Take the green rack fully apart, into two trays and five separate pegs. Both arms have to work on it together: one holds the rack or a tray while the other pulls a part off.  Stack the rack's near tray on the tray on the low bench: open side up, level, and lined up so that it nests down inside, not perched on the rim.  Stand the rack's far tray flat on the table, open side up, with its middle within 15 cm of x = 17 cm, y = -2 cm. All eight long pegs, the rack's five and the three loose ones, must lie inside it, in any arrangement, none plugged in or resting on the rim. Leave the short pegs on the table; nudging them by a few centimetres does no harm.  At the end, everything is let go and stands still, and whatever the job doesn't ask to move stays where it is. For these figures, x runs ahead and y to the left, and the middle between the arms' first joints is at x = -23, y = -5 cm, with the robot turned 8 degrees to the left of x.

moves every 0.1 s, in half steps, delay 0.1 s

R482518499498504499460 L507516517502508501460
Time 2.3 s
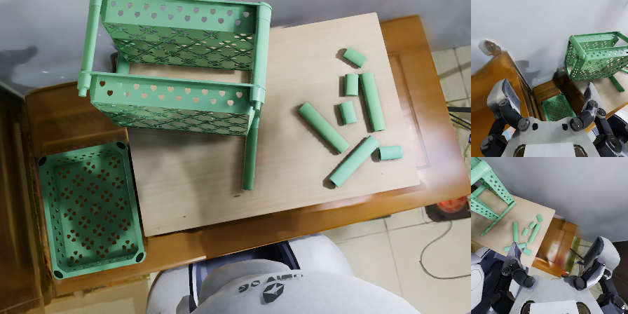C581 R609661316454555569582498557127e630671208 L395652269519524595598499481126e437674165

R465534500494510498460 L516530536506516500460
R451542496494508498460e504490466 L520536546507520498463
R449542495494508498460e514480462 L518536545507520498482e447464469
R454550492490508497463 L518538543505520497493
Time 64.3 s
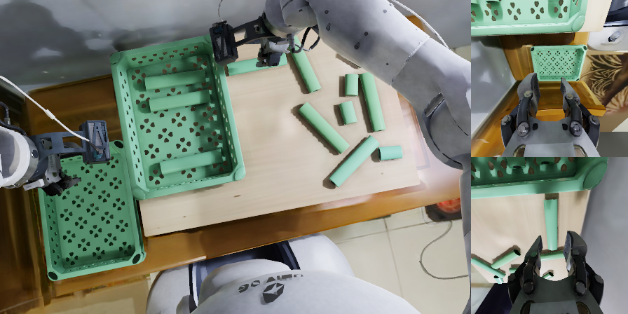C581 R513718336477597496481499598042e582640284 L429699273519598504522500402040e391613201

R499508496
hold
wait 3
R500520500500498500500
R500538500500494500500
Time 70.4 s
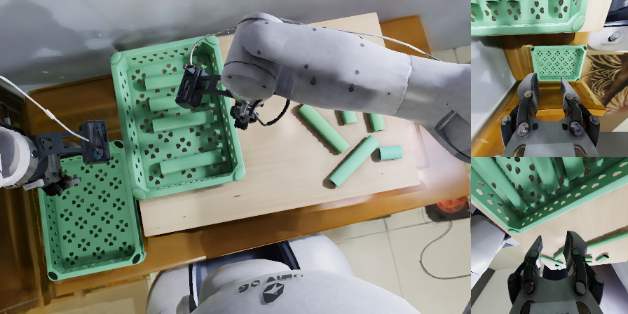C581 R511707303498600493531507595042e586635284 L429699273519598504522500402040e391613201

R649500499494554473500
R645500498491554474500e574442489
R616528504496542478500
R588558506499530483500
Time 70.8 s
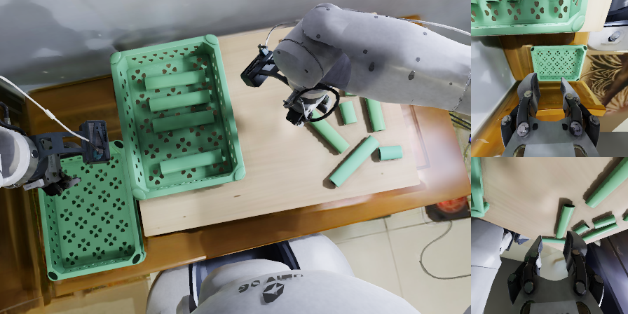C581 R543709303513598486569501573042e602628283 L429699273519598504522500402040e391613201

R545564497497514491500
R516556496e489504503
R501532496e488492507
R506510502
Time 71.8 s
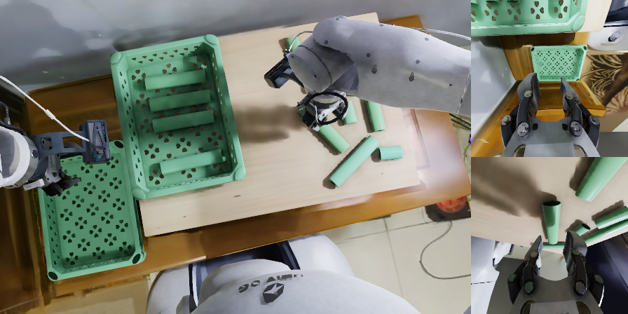C581 R548720303516597484573499568042e602629282 L429699273519598504522500402040e391613201

R500544494
R503540497e484500506
R502522499e488492505
R506506502
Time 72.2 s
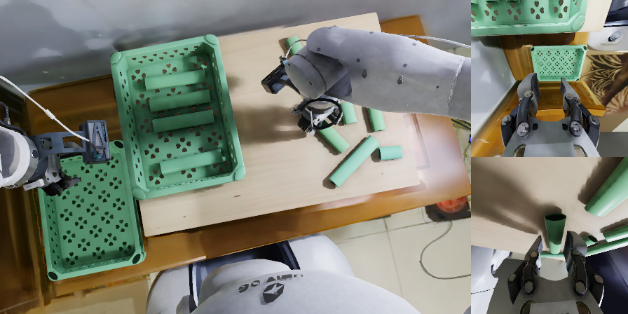C581 R548727302516597483573500568042e600630283 L429699273519598504522500402040e391613201

hold
hold
hold
R502500501500498500460
R502500501500498500460
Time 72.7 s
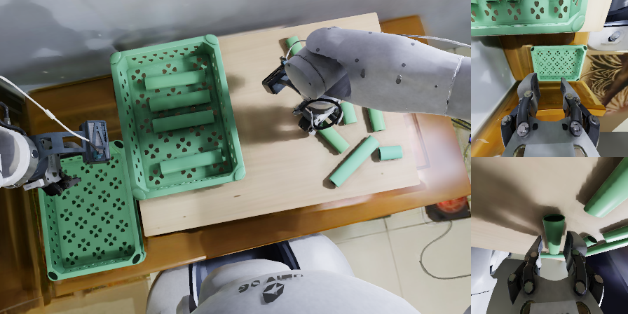C581 R548727302516597483573500569029e600630283 L429699273519598504522500402040e391613201

R500500500500500500472
R500500500500500500472
R502500501500500500472
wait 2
R500474500
R500450500
R493418502
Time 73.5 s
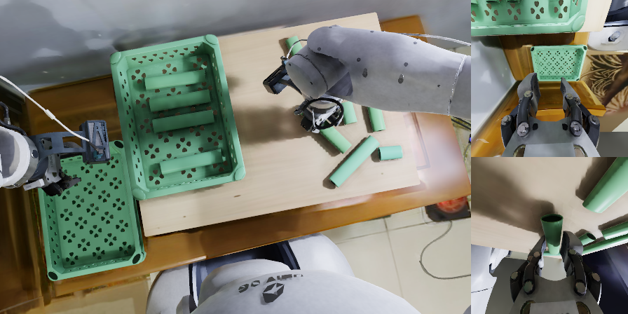C581 R548724302517597483573500569029e600628283 L429699273519598504522500402040e391613201

R491400502502498501490
R444422498503478503490e463442512
R403454489501462502490e416454523
R384480484501452498490
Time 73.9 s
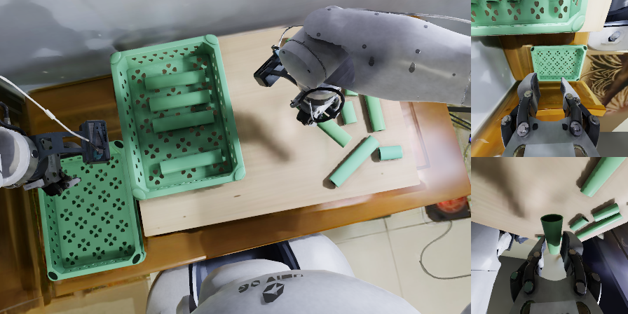C581 R538708300518597486562500579029e594619284 L429699273519598504522500402040e391613201

R377494484501450498490
R368500479500450500490
R368502479499450502490
R370502479499450502490e369498477
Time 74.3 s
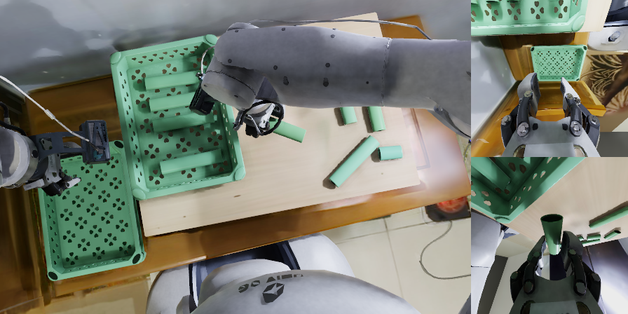C581 R515707298522597493533499594029e572618286 L429699273519598504522500402040e391613201

R370500479500450500490e367500464
R373500484502450499490
R372502482502452501490
R397530481500464500490
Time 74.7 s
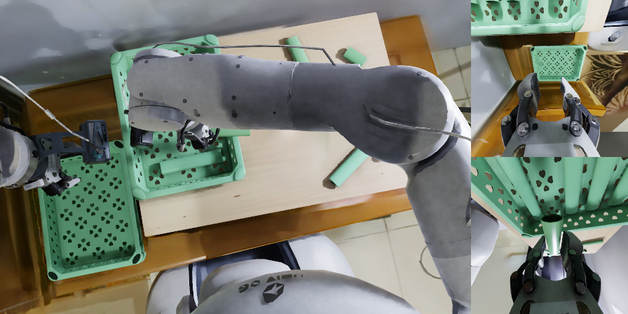C581 R485707294523597503490499600029e544621277 L429699273519598504522500402040e391613201

R424554488500474500490
R466570494500488500490
R491572495
R504560499
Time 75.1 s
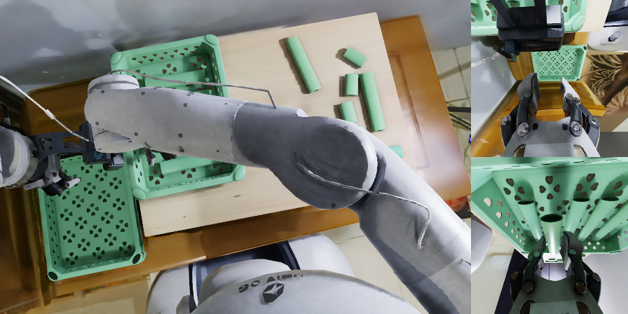C581 R475717292521598506479499598029e532629268 L429699273519598504522500402040e391613201

R504546495
R501524496
R501508498
hold
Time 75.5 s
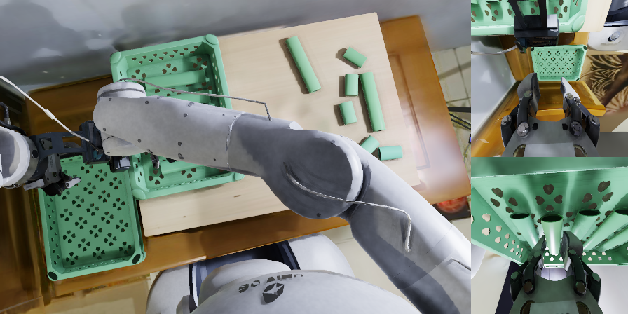C581 R475724292522597506479499598029e530634265 L429699273519598504522500402040e391613201

hold
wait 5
R500500500500500500514
R500500500500500500514
R500500500500500500512
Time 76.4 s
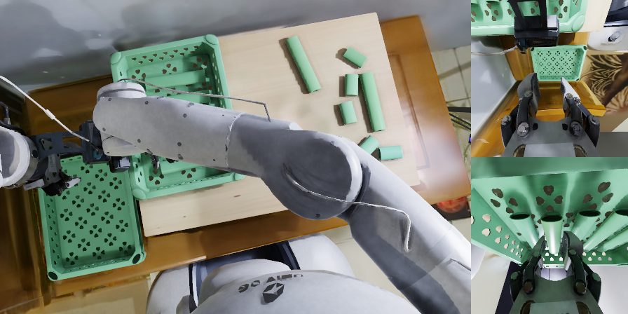C581 R475725292522597505479499598035e530634265 L429699273519598504522500402040e391613201

hold
hold
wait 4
R500474500
R500448500
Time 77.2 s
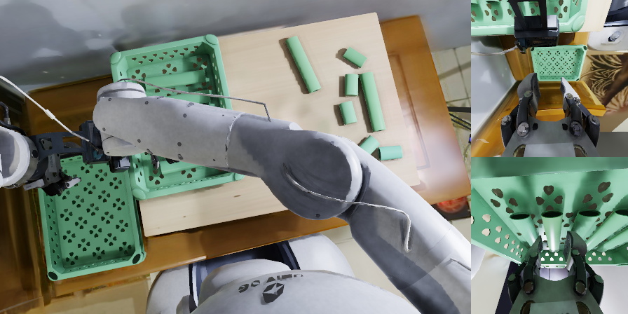C581 R476723292522597505479499598042e531632267 L429699273519598504522500402040e391613201

R510418501
R521404500499496502500
R568434498498486508500
R609472491495478511500
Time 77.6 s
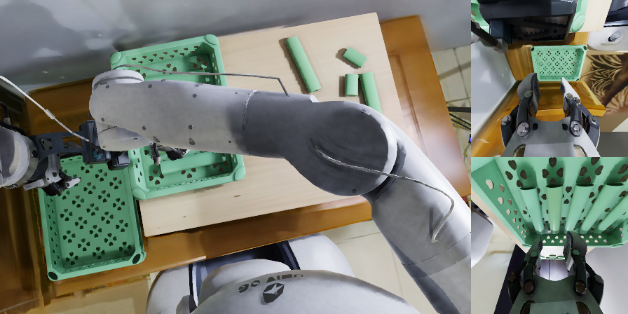C581 R480710291521598505477500597042e539623273 L429699273519598504522500402040e391613201

R638490487493474508500
R635492482495474509500e637438537
R637496483495476509500e636446520
R640496486496476507500
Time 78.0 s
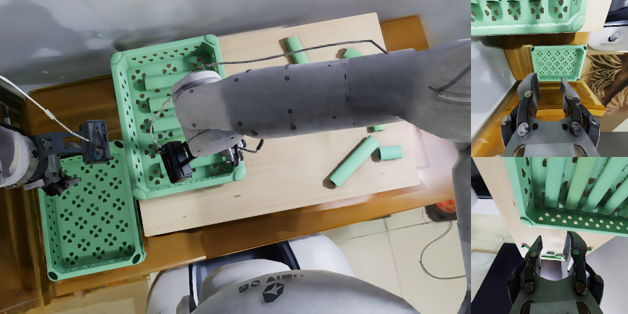C581 R509708289511599505458501591042e572610284 L429699273519598504522500402040e391613201

R639498484494478506500
R635496480493478508500
R635496482493478508500e667516461
R635498480493478508500e671532439
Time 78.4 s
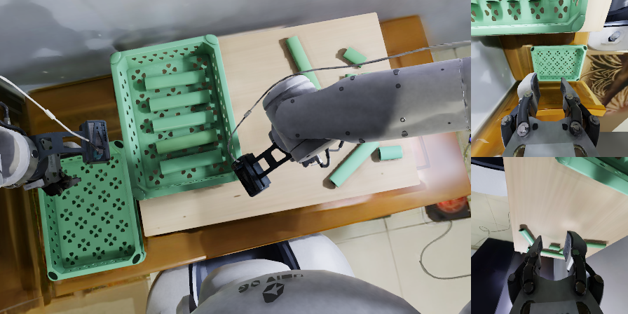C581 R538707287506600503442501582042e602608280 L429699273519598504522500402040e391613201

R628502478492480512500
R628502478492480512500
R595530483496486507500
R558560486496494505500
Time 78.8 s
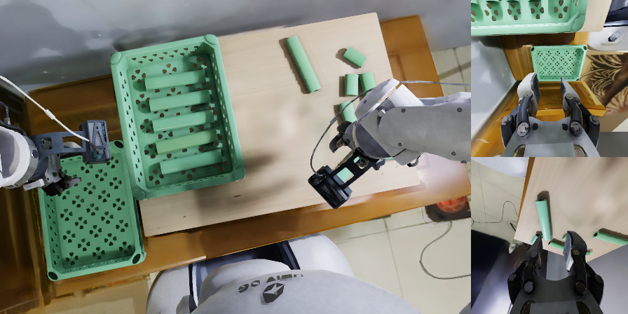C581 R562710285499600501431499572042e629615266 L429699273519598504522500402040e391613201

R526562485495498503500
R509548490
R499524496
R501508496
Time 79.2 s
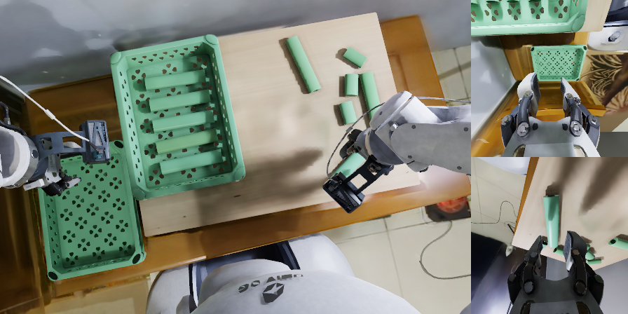C581 R565719284497600499430499571042e633620262 L429699273519598504522500402040e391613201

hold
hold
R501520498
R501538498
R501542496
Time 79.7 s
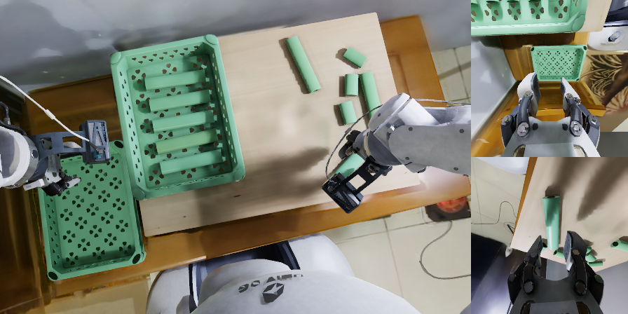C581 R565722284497600499430499571042e632621263 L429699273519598504522500402040e391613201

R501536496
R501520496e488494513
R501506496e491490510
hold
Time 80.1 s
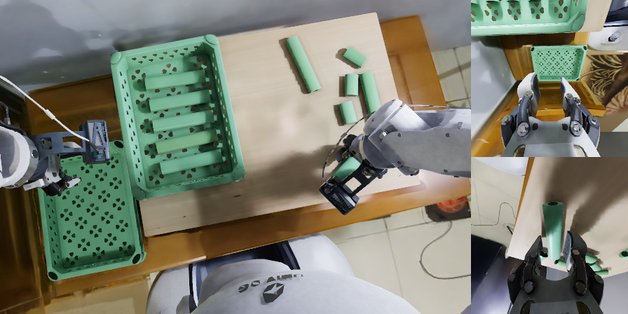C581 R565728283497600498430499571042e630622265 L429699273519598504522500402040e391613201

hold
hold
hold
R500500500500498500460
